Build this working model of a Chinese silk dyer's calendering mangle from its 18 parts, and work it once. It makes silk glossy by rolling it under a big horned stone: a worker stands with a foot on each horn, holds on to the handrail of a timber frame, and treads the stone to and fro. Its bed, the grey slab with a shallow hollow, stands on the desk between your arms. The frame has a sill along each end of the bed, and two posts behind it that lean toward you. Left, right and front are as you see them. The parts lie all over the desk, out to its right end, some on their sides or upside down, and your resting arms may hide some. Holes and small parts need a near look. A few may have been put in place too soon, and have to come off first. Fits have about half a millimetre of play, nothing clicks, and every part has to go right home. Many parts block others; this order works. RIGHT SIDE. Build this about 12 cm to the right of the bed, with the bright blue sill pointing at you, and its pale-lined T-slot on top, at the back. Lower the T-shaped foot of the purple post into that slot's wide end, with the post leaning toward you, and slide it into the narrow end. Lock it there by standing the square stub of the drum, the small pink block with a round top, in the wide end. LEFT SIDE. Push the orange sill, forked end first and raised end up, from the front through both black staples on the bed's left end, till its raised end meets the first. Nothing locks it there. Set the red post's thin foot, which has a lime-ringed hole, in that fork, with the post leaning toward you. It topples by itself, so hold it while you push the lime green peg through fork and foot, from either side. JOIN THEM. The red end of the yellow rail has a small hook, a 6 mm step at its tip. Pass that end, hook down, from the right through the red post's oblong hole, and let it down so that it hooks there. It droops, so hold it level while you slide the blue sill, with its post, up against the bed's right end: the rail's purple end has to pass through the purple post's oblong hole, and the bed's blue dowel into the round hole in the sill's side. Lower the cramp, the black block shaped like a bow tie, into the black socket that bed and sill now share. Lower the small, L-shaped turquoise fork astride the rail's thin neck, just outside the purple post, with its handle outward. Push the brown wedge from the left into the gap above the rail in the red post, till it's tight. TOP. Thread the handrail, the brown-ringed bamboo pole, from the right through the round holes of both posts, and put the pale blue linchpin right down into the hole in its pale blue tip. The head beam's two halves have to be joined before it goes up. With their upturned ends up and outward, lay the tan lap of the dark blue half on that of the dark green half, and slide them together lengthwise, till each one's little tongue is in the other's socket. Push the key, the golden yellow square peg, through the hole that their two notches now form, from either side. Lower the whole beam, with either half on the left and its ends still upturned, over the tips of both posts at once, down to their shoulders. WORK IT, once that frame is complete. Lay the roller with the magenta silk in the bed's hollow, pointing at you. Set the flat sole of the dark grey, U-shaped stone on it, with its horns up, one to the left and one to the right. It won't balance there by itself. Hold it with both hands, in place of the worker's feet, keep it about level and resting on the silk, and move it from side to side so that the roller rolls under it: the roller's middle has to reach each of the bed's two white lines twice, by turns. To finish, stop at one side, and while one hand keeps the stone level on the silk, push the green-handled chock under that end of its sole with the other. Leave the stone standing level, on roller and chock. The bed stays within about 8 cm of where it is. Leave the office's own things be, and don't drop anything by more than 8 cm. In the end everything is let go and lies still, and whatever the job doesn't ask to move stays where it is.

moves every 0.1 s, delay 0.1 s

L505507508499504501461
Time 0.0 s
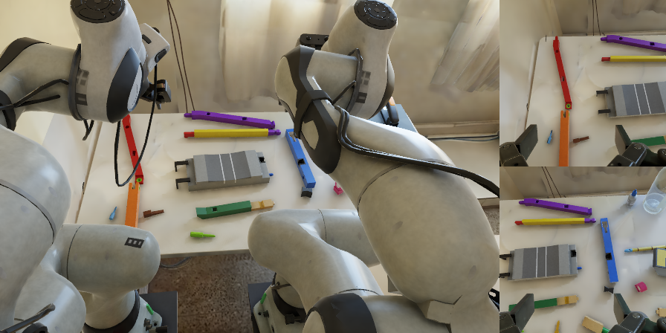C548 R544636423491589545599504512088e547587273 L448632413493587549599502512088e444585261

L511513516498508501461
L517521526497513502462
L523527534496516502478
L526531538495518502492
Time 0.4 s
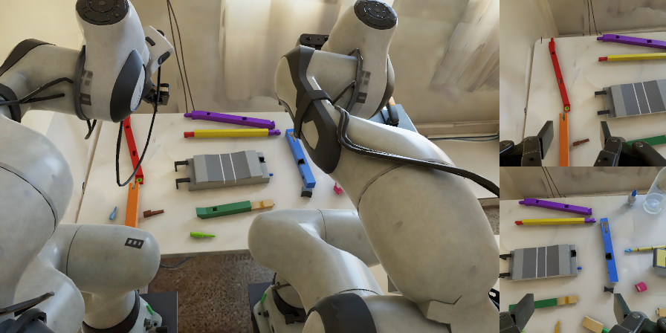C548 R544636423491589545599504512088e547587273 L450634416494587548600503506052e443582265

L521524530495514501500
L521522531495514500500
L521519533496515500500
L524519537497518501500
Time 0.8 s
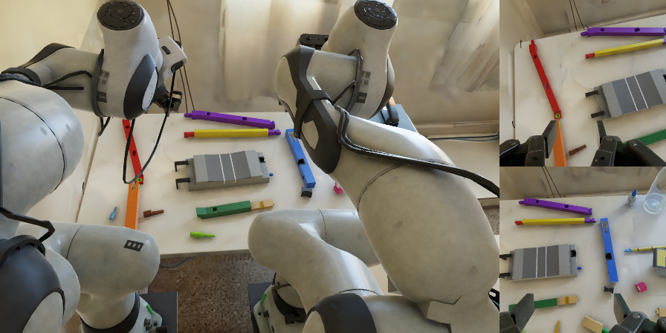C548 R544636423491589545599504512088e547587273 L455644425499589545600505492049e441572277

L520515530497514500500
L521518531497514500500
L521519534497515500500
L524521537498518501500
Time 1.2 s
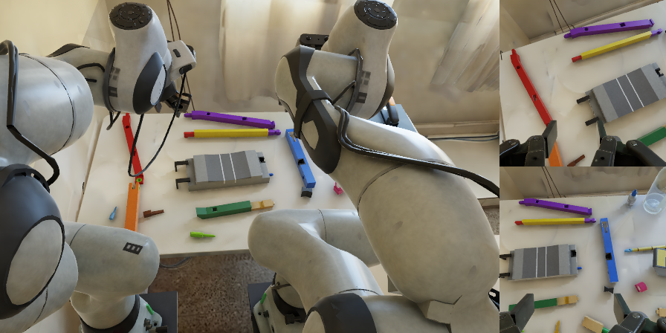C548 R544636423491589545599504512088e547587273 L461650432504591542597506478049e439565290

L520517531498514500500
L521519532498514500500
L522520534498515499500
L525522538499517499500
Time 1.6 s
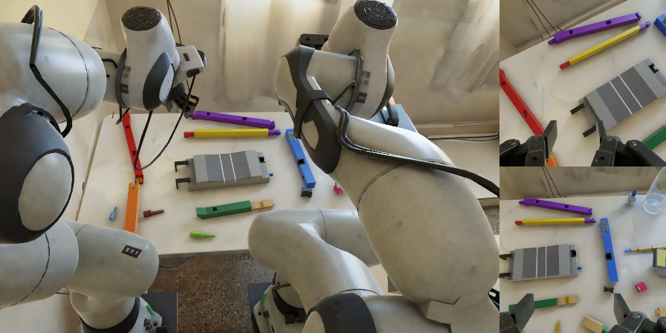C548 R544636423491589545599504512088e547587273 L466656440508591540593507465049e439560303

L521517531499514499500
L521519533499514499500
L523520535499515499500
L525522538499517499500
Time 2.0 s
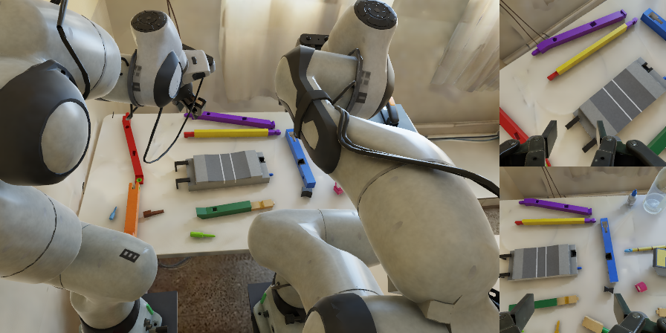C548 R544636423491589545599504512088e547587273 L471663448513592537587507451049e439558317

L520517532500513499500
L520519534500513499500
L522520536501514499500
L524522538501517499500
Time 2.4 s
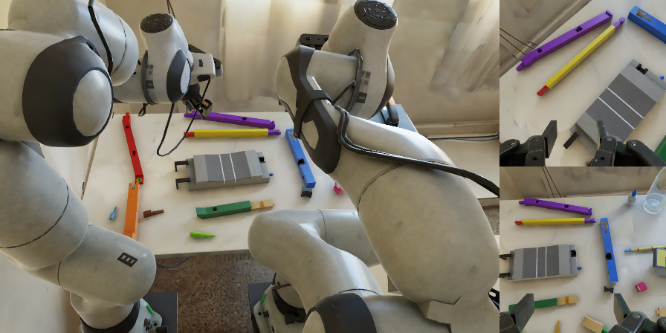C548 R544636423491589545599504512088e547587273 L477669456519592534579506440049e442558330

L519517532501513499500
L520520534501513499500
L521521536502514499500
L524523539502517499500
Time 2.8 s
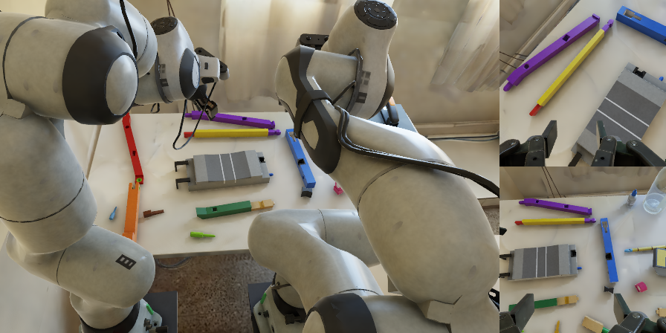C548 R544636423491589545599504512088e547587273 L482676464524592531570505429049e446560342

L519518533502513499500
L521519534502513499500
L524520535502514498500
L526522537502517498500
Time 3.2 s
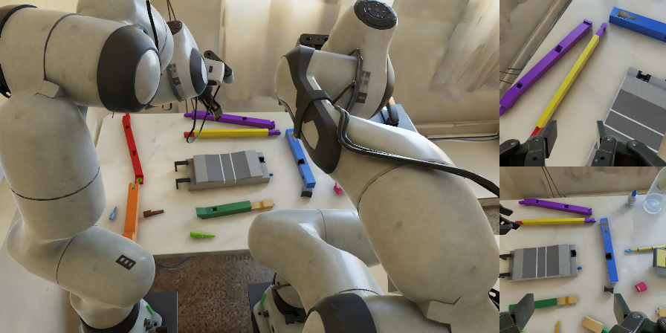C548 R544636423491589545599504512088e547587273 L487682473528592529560507420049e451565353

L521518531501513498500
L519520533501513497500
L520520535502514497500
L523522538503517496500
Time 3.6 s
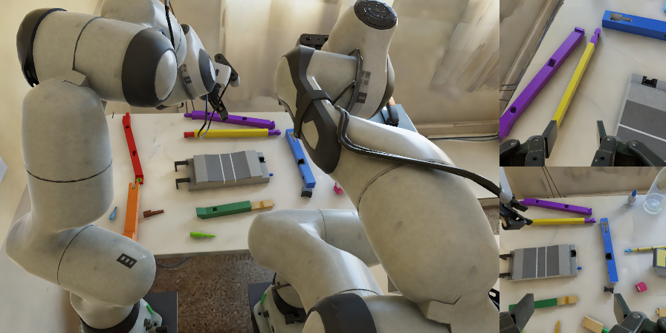C548 R544636423491589545599504512088e547587273 L493689480531591526548508413049e454570363

L519517531502513496500
L520519533502513496500
L522520535502514496500
L525521538503516495500
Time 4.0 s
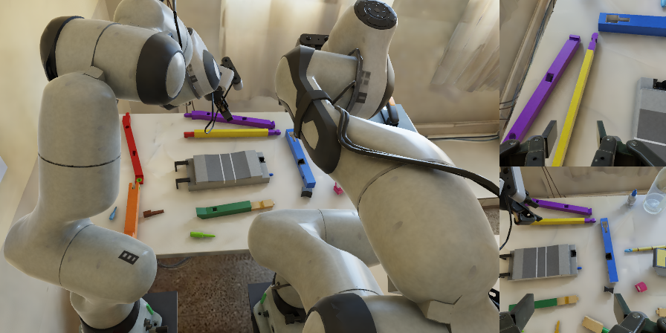C548 R544636423491589545599504512088e547587273 L498696488536591523536510407049e455577373

L521516532503513495500
L521519534503513495500
L522520535504514495500
L524520536504515495500
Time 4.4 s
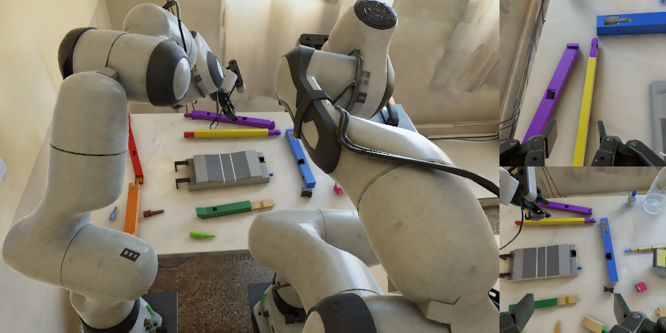C548 R544636423491589545599504512088e547587273 L503702496540589520523511403049e456586382

L520516532503513495500
L518515530503512495500
L515512527503511496500
L514510524503510496500
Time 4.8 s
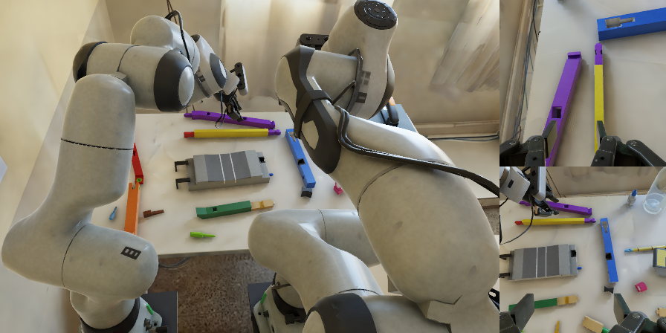C548 R544636423491589545599504512088e547587273 L509709504545588517512514402049e456595389

L510506518503507497500
L508505516502506497500
L507503514502506498500
L506502512502506498500
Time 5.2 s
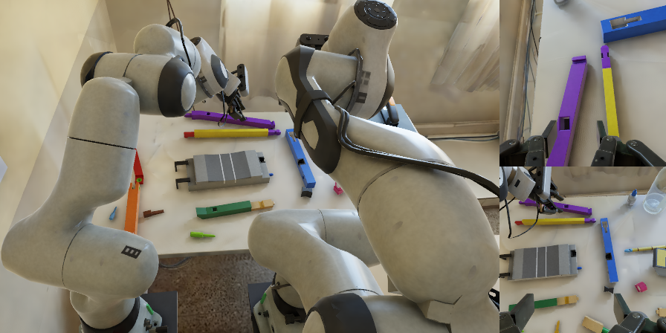C548 R544636423491589545599504512088e547587273 L511712508548586517507515401049e456602393

L506502512502506498500
L505503511502506498500
L505504511502506499500
L505504511501506499500
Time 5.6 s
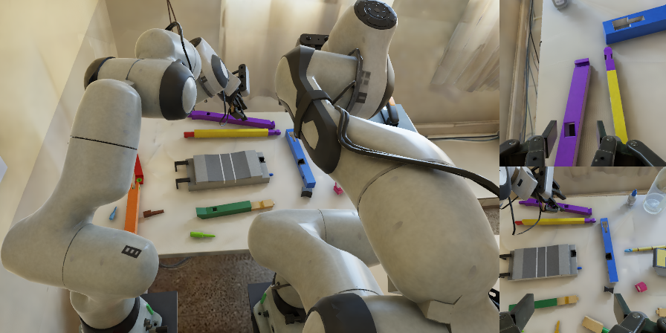C548 R544636423491589545599504512088e547587273 L513713511549585516503517401049e456606395

L504502509501505499500
L503500507501504499500
L501499505501503499500
L501498503501503499500
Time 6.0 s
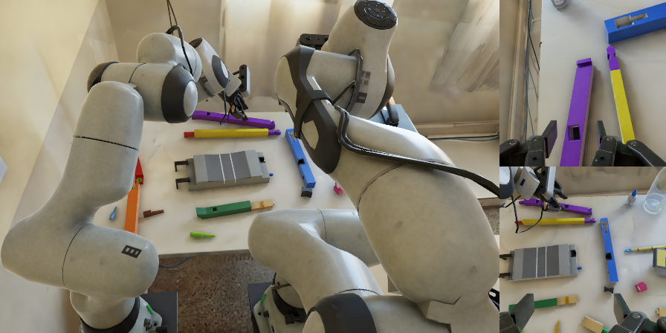C548 R544636423491589545599504512088e547587273 L514715513550585516501517402049e456609396

L501497502501503499500
L500497502501503499500
L500498502
hold
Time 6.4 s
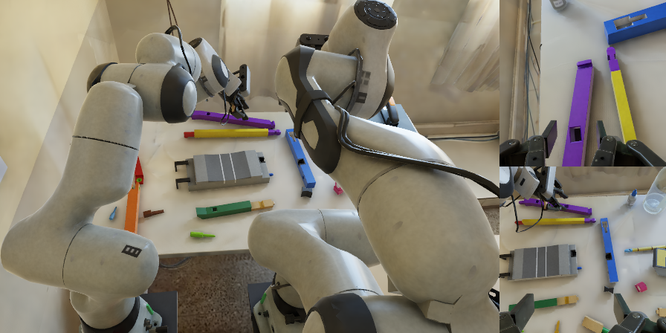C548 R544636423491589545599504512088e547587273 L514714513551585515500518402049e456609396

hold
hold
hold
hold
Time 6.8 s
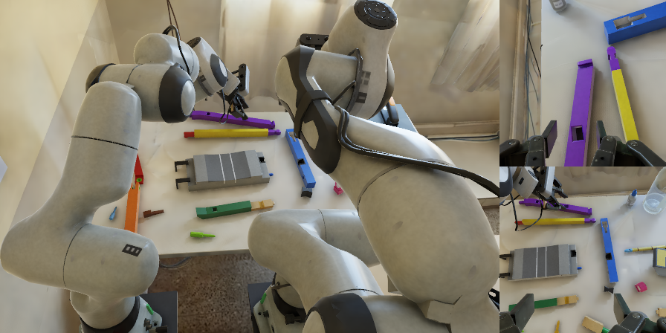C548 R544636423491589545599504512088e547587273 L514714513551585515499518402049e455610397

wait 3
L506509500
L511516501
L515521502
L514519504
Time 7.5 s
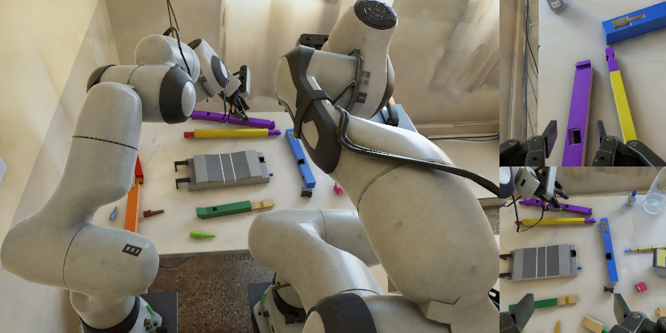C548 R544636423491589545599504512088e547587273 L515716513552584514498518402049e456611397

L512518506
L510514507
L509512507
L509510507
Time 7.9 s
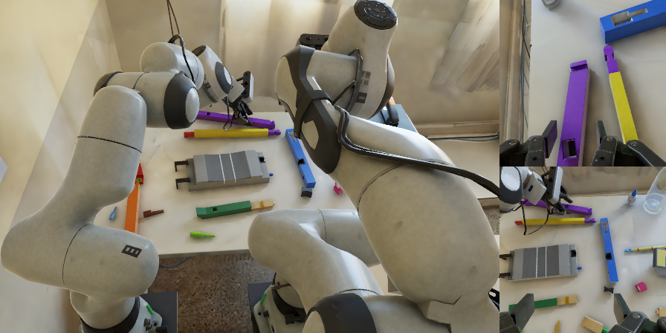C548 R544636423491589545599504512088e547587273 L519721513552584513497517402049e457615398

L508508506
L507508506
L507509506
L507509505
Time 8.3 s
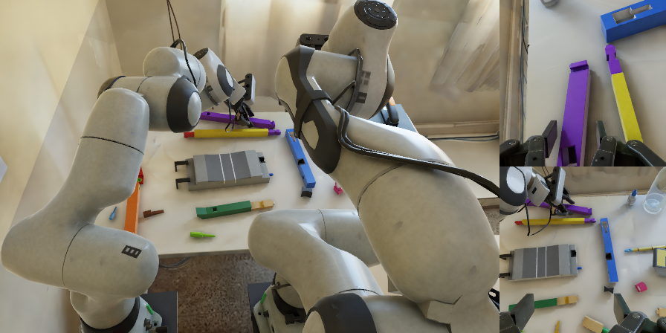C548 R544636423491589545599504512088e547587273 L520724513552584513496518402049e458618399

L506507505
L504504504
L503502504
L503501504
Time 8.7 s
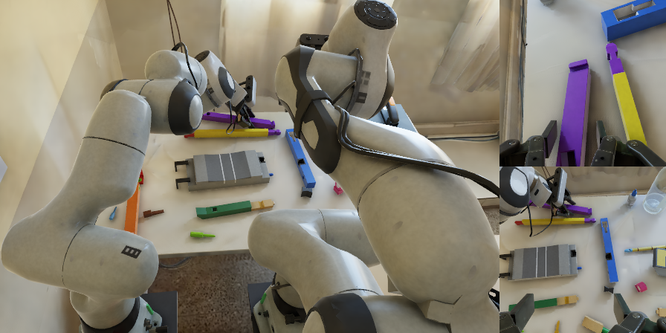C548 R544636423491589545599504512088e547587273 L521725514552584513496518402049e459620399

L503500503
L503501502
L502501501
L500502501
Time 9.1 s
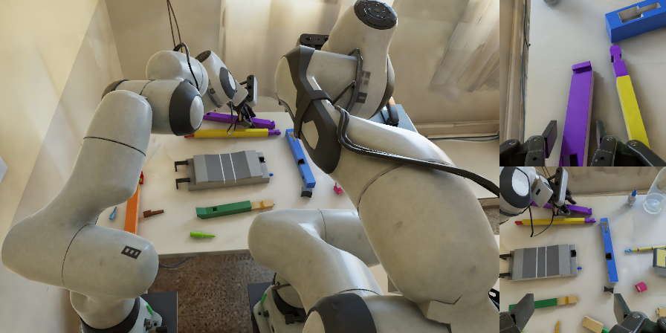C548 R544636423491589545599504512088e547587273 L522725514552584515498518402049e459621399

L498501501
L497501501
L497500501
hold
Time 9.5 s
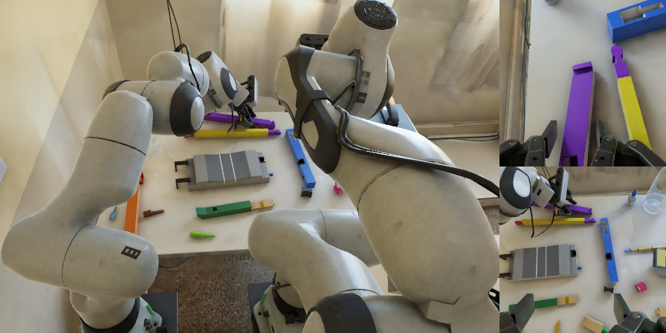C548 R544636423491589545599504512088e547587273 L522726515551584515499518402049e459621399

hold
hold
hold
L501500498499501500460
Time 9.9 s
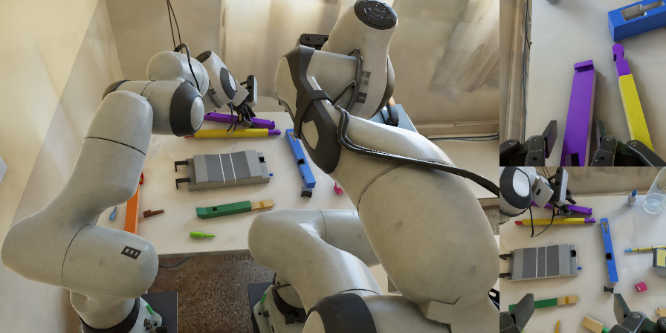C548 R544636423491589545599504512088e547587273 L522725515551585515499519402049e459621399

L501500498499501500460
L501500499499501500460
L500500499499500500467
L500501499499500500471
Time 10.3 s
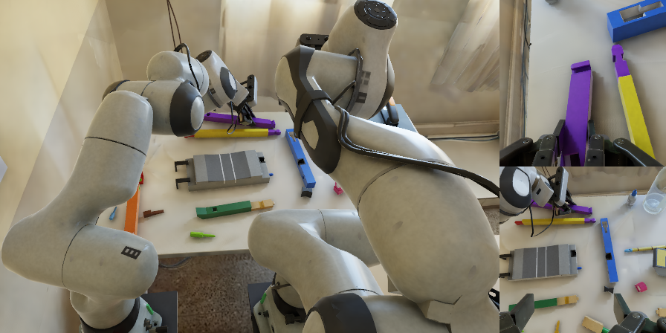C548 R544636423491589545599504512088e547587273 L522725515551585515498518402028e459621399

L500502499499500500472
L500502499499500500472
L500502499
L500502499
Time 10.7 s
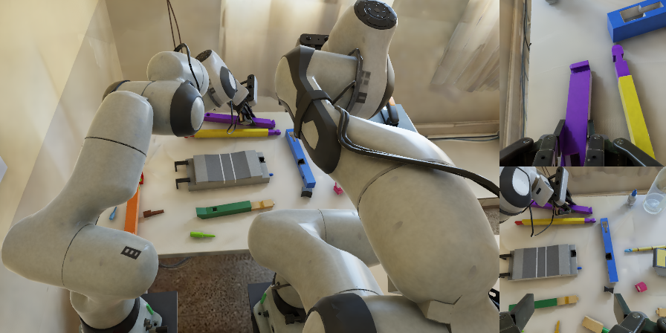C548 R544636423491589545599504512088e547587273 L522725515551585515498518402028e459621399

L500502499
L500502499
hold
L500502499
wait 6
R504507505496501501480 L500498499
R509514510493503502480 L500495499
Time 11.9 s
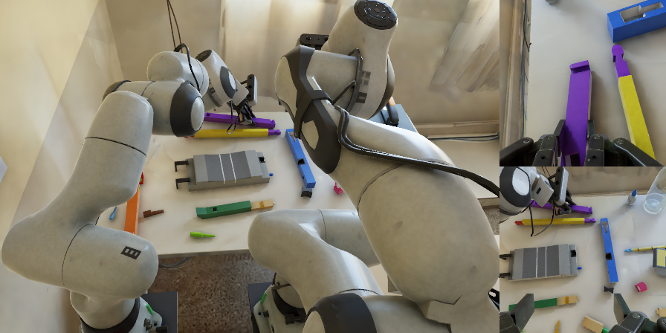C548 R544636423491589545599504512088e547586274 L522725515551585514498518402028e459621399

R514522514489504503480 L500490499
R517526519487505503500 L500484499
R520526523486505503500 L500479499500499500490
R521526525486506502500 L500474499
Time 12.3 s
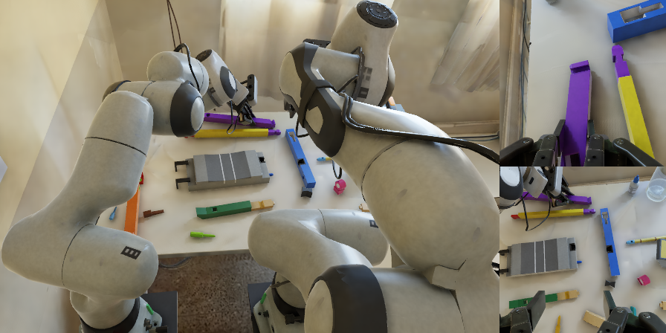C548 R546642424490592537599508509067e548580279 L522725515551585514499517401028e459621399

R522532525487505500500 L499468499498495498490
R522537524488504498500 L498463498496491497490
R522542522489503496500 L497460496494489496490
R518532516492502496500 L496465495495491496490
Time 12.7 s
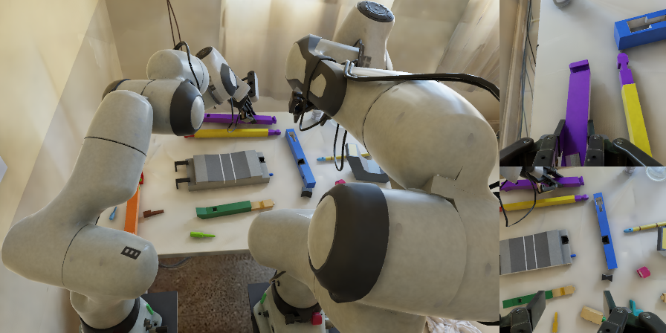C548 R551651430490596526599510504067e548570293 L522722516551585515505514401027e459620399

R519533515494502495500 L496468492494490495490
R520535514495501494500 L496471491493489494490
R522540513495501493500 L496471491492487493490
R518533510495501494500 L496473491494490494490
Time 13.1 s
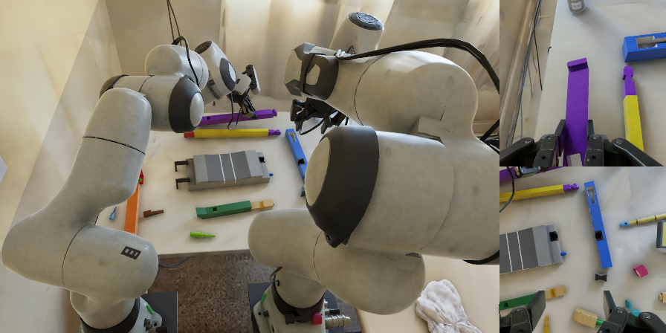C548 R554662433493598521600507501067e547564305 L522717516552584515516507402026e459617398

R518537510495501494500 L496472491494489494490
R519539511495501493500 L496471491493489494490
R520543512494501492500 L496469491492487493490
R517536510495501494500 L496471492494490494490
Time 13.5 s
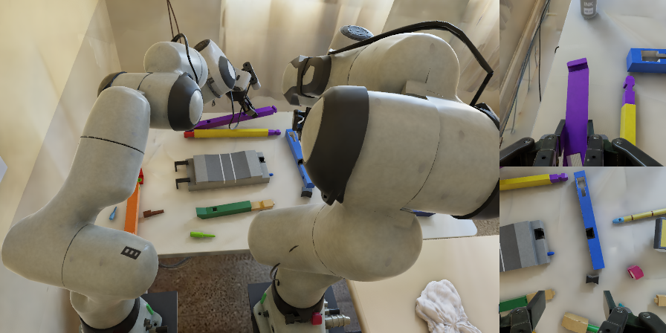C548 R558673436498599516600502501067e547560316 L522715515553583515528500404026e459615398

R516538511495501494500 L496470492494490494490
R517539512495500494500 L496470491493489493490
R519543513494500493500 L496469491492487492490
R516534512495500494500 L496471491494490493490
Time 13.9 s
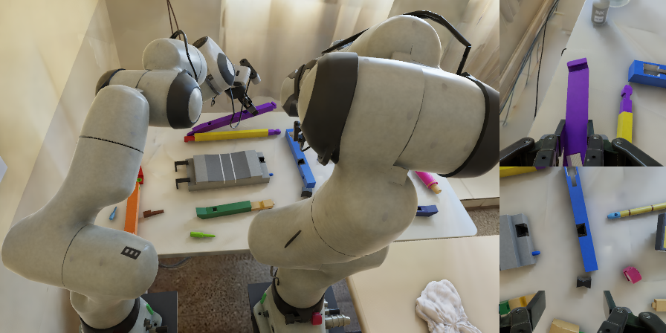C548 R562684437502599512600498502067e547558328 L522712515555582515538492408026e459613397

R514538512495498496500 L495471490494489493490
R512540511495495498500 L495470490493488493490
R513545510494493499500 L495469490491487492490
R512537509495493499500 L495471491493490493490
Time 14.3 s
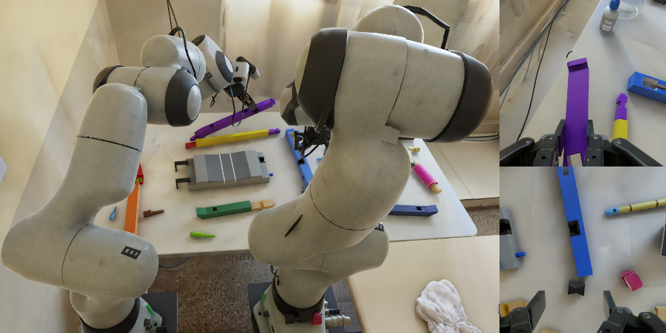C548 R564695439504600507600496504067e547558341 L522710515557581516548483414026e458611397

R511540509496491501500 L495470491493489493490
R508540508496490503500 L495470491493489493490
R506541507496489505500 L496470491493489493490
R506538507496490505500 L496471490494490493490
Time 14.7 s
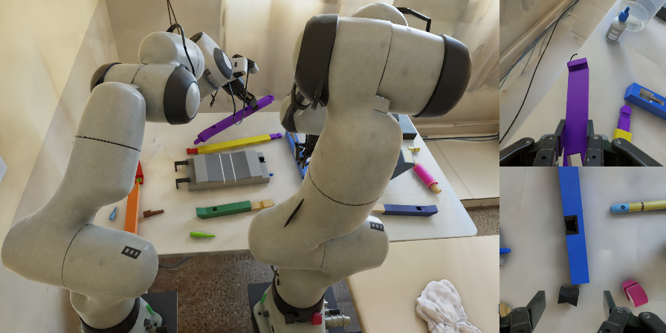C548 R566706440503600502599497513067e547560354 L521707515558580516556475421026e458609396

R505527507498493503500 L495468490491486492490
R505516507499496502500 L495466489488483491490
R503507506 L495464489486480490490
R501501504 L496464488486480489490
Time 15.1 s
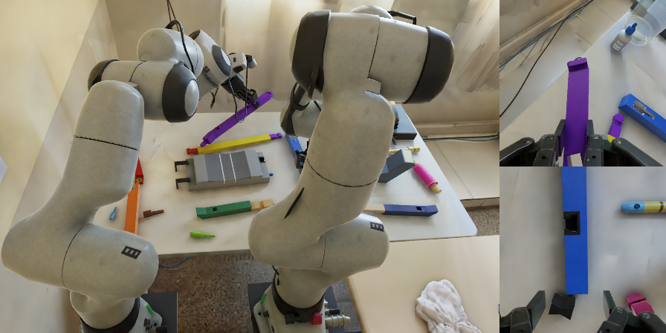C548 R568714441501600499598499520067e548563363 L521703514560578516565464433026e457607395

R501499504 L496468489490485491490
R501500502 L497471488491487492490
L497473488490486491490
L497473488490487492490
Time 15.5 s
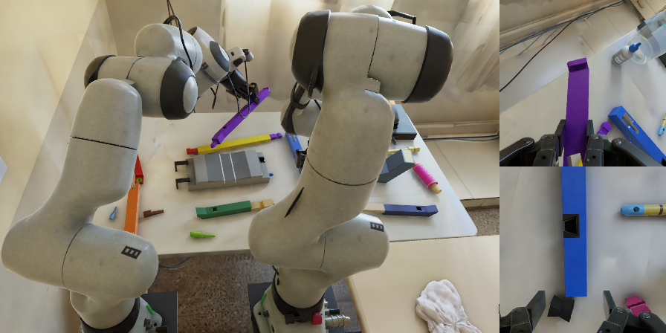C548 R568714441500600500598500521067e548563364 L521699514562576517572452450026e457604394

L497473488489485491490
L498472488488483490490
R498501501 L498473488491486491490
R499501501 L497476489495491494490
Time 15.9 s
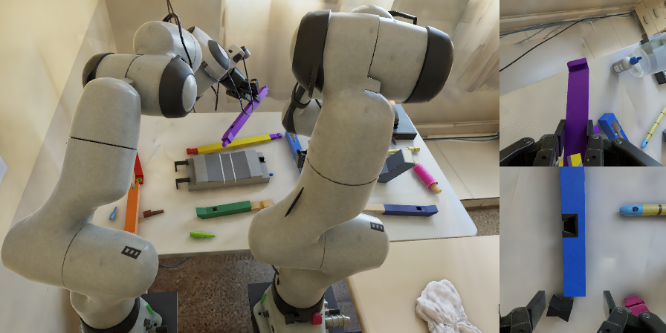C548 R568714441499600500598501521067e548563364 L522697513565574517575442468026e457602393

L496478490498495496490
L496479492500497497490
L496480493501498497490
L496480493501498497490
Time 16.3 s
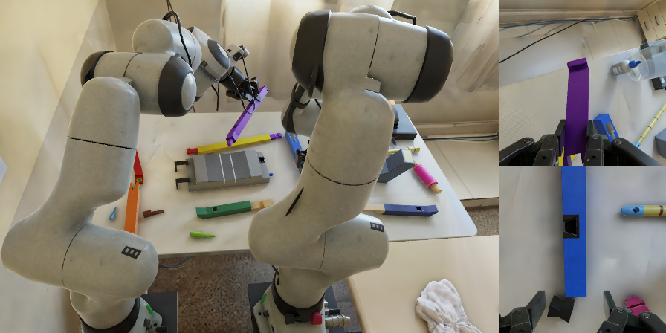C548 R568714441499600500598501521067e548563364 L522696512565574517575440474026e456600392

L495483493
L496488493
L497495494
L499501495
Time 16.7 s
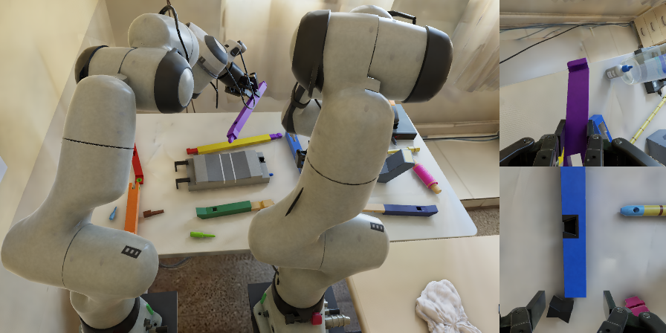C548 R568714441499600500598501521067e548563364 L521691511566572519574438475026e456597390

L501504498
L502504501
L503502503
L503500504
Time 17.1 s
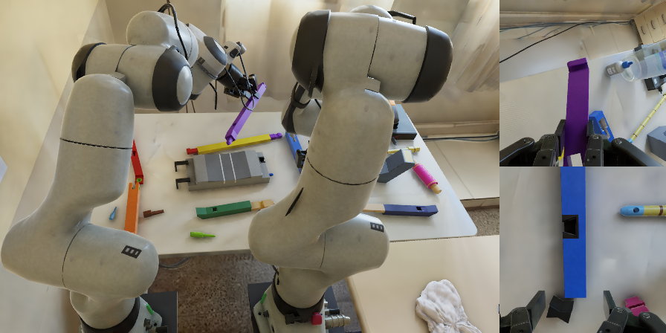C548 R568714442499600500598501521067e548563364 L521692509566573519575439474026e455595389

L502500504
L501501504
L501501504
L501501504
L501501504
L502501504
L501501504
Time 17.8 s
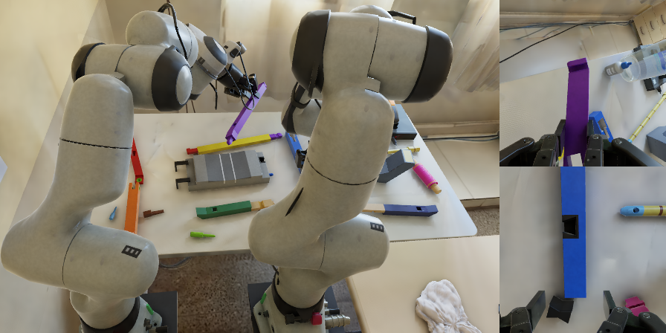C548 R568714442499600500598501521067e548563364 L521691509566572519574438474026e455595389

L501502503
L501502502
hold
hold
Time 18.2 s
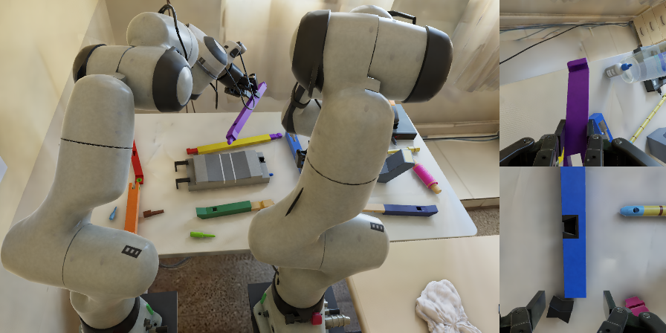C548 R568714442499600500598501521067e548563364 L521692510567572519574438474026e455596390

hold
L502497497494494497490
L503496495489488495490
L505495493485483492490
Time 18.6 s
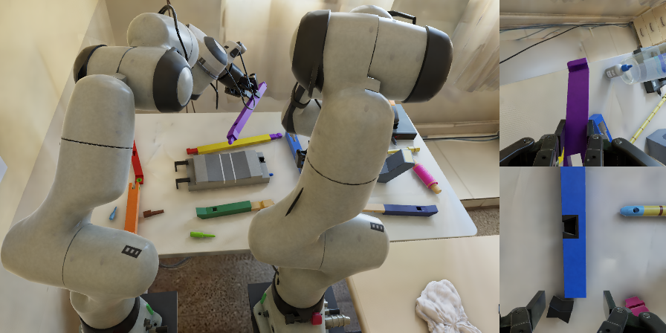C548 R568714442499600500598501521067e548563364 L521692510567572520574437477026e455597390

L506495490483481491490
L507496488481480491490
L507497485480479492490
L507498484480479492490
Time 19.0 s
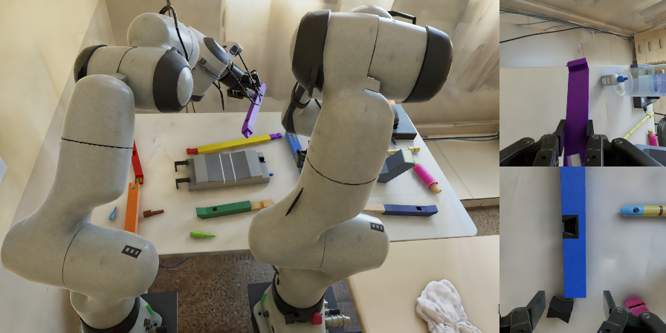C548 R568714442499600500598501521067e548563364 L524691510570568521570428500026e455597390

L507498483480479492490
L509498482481479492490
L510498480480479492490
L512498479480479492490
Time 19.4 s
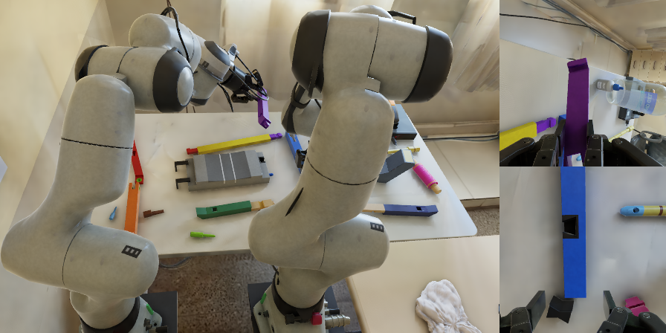C548 R568714442499600500598501521067e548563364 L527691509573565522559424527026e456597390

L512498478480480492490
L514497477480480492490
L515498477479480491490
L516498476479480491490
